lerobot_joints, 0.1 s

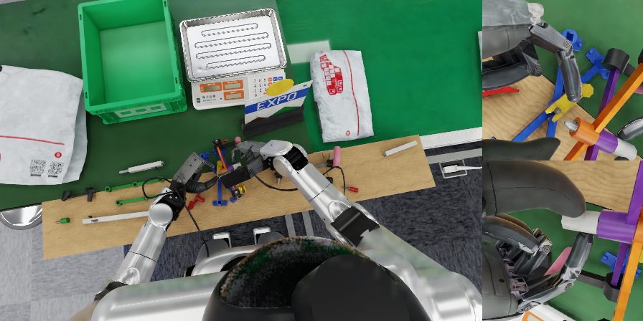R joints -28 4 35 -71 66 48 -7, 347 -1 73, -35 20 -92, 90 36 -27, 13, tips 63 144 96, 66 139 130, 26 100 80, 23 99 84, 8 124 87. L joints -7 5 -27 -76 -3 -9 8, 334 74 87, 3 -91 -41, -90 -20 38, 32, tips 41 -131 116, 23 -140 147, -11 -109 87, -17 -111 85, -26 -133 88. Camera 155 10 1008, 22 -3 -98, -13 -99 0
{"right_j1.pos": -27.6, "right_j2.pos": 3.6, "right_j3.pos": 34.5, "right_j4.pos": -71.0, "right_j5.pos": 65.7, "right_j6.pos": 48.0, "right_j7.pos": -7.4, "right_grip.pos": 13, "right_thumb_x.pos": 62.7, "right_thumb_y.pos": 143.9, "right_thumb_z.pos": 96.5, "right_index_x.pos": 66.1, "right_index_y.pos": 139.5, "right_index_z.pos": 130.4, "right_middle_x.pos": 26.1, "right_middle_y.pos": 100.4, "right_middle_z.pos": 80.5, "right_ring_x.pos": 22.5, "right_ring_y.pos": 98.8, "right_ring_z.pos": 83.9, "right_little_x.pos": 8.4, "right_little_y.pos": 124.1, "right_little_z.pos": 87.4, "left_j1.pos": -6.7, "left_j2.pos": 5.0, "left_j3.pos": -26.9, "left_j4.pos": -76.2, "left_j5.pos": -2.7, "left_j6.pos": -9.3, "left_j7.pos": 7.8, "left_grip.pos": 30, "left_thumb_x.pos": 40.9, "left_thumb_y.pos": -130.5, "left_thumb_z.pos": 115.8, "left_index_x.pos": 23.0, "left_index_y.pos": -139.7, "left_index_z.pos": 146.8, "left_middle_x.pos": -11.1, "left_middle_y.pos": -108.8, "left_middle_z.pos": 86.7, "left_ring_x.pos": -17.2, "left_ring_y.pos": -111.3, "left_ring_z.pos": 84.9, "left_little_x.pos": -26.2, "left_little_y.pos": -132.7, "left_little_z.pos": 88.1}

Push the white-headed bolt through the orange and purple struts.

{"right_j1.pos": -27.6, "right_j2.pos": 3.6, "right_j3.pos": 34.5, "right_j4.pos": -71.0, "right_j5.pos": 65.7, "right_j6.pos": 48.0, "right_j7.pos": -7.4, "right_grip.pos": 0, "right_thumb_x.pos": 62.9, "right_thumb_y.pos": 143.6, "right_thumb_z.pos": 97.0, "right_index_x.pos": 66.0, "right_index_y.pos": 139.2, "right_index_z.pos": 130.3, "right_middle_x.pos": 26.1, "right_middle_y.pos": 100.4, "right_middle_z.pos": 80.5, "right_ring_x.pos": 22.5, "right_ring_y.pos": 98.8, "right_ring_z.pos": 83.9, "right_little_x.pos": 8.3, "right_little_y.pos": 124.1, "right_little_z.pos": 87.4, "left_j1.pos": -6.2, "left_j2.pos": 5.8, "left_j3.pos": -26.4, "left_j4.pos": -77.2, "left_j5.pos": -2.1, "left_j6.pos": -9.7, "left_j7.pos": 8.3, "left_grip.pos": 34, "left_thumb_x.pos": 40.9, "left_thumb_y.pos": -130.5, "left_thumb_z.pos": 115.8, "left_index_x.pos": 22.9, "left_index_y.pos": -139.2, "left_index_z.pos": 146.6, "left_middle_x.pos": -11.1, "left_middle_y.pos": -108.8, "left_middle_z.pos": 86.6, "left_ring_x.pos": -17.2, "left_ring_y.pos": -111.3, "left_ring_z.pos": 84.9, "left_little_x.pos": -26.2, "left_little_y.pos": -132.7, "left_little_z.pos": 88.1}
